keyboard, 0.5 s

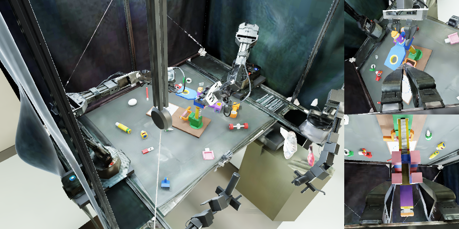R 129 816 931, -62 69 37, -53 -1 -85, 36. L 11 725 887, 74 58 33, 1 48 -88, 0. Camera 1017, 0 71 71, 100 0 0

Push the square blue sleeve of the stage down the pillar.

R> f7 x36
